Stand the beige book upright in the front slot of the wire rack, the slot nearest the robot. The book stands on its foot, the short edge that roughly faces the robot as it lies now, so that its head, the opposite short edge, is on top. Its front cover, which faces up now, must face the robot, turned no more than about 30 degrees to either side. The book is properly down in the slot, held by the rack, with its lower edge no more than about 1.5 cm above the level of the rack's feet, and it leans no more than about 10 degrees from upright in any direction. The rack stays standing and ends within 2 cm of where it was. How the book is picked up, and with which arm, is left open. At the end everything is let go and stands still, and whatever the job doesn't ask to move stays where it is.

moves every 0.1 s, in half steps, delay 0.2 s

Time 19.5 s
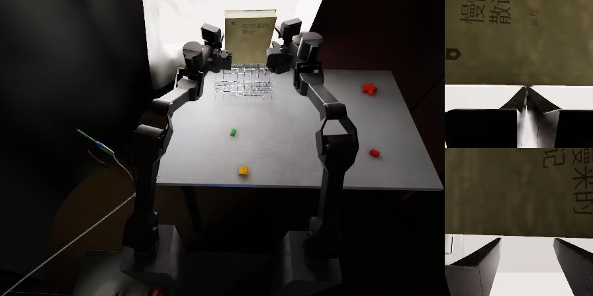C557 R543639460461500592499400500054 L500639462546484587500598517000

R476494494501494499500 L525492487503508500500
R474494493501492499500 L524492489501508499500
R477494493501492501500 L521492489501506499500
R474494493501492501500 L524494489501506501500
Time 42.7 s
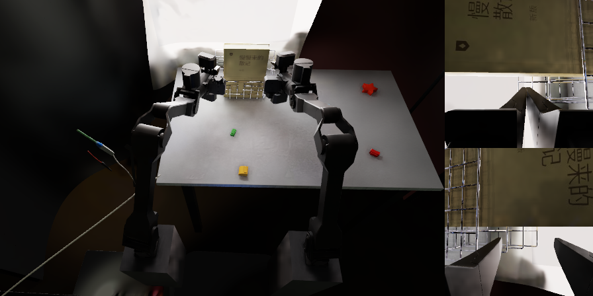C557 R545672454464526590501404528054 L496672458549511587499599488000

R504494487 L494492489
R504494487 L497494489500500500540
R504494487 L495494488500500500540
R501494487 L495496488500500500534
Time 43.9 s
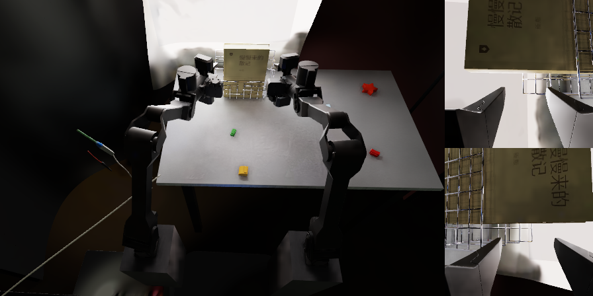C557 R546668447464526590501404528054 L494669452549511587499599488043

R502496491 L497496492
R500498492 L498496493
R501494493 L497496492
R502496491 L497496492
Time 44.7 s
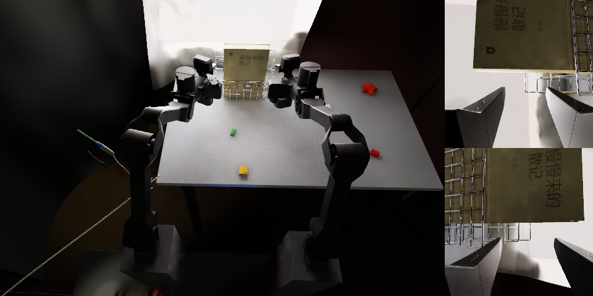C557 R546667444464526590502404528054 L493667449549511587499599488043

hold
hold
hold
hold
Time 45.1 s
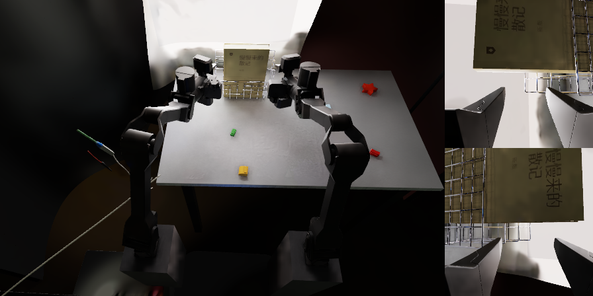C557 R546667444464526590502404528054 L493667449549511587499599488043

hold
hold
hold
hold
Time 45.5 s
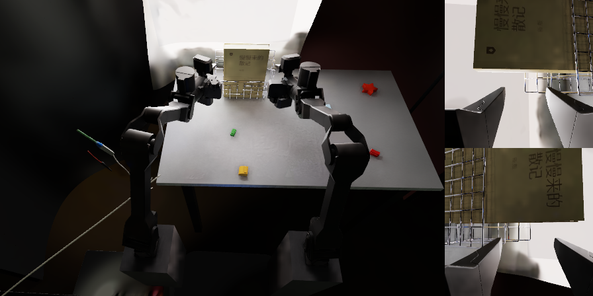C557 R546667444464526590502404528054 L493667449549511587499599488043

hold
hold
hold
hold
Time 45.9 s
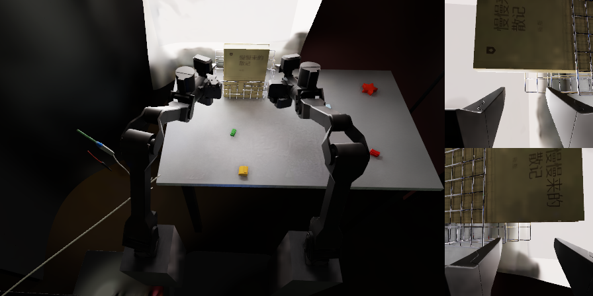C557 R546667444465526590502404528054 L493667449549511587499599488043

done
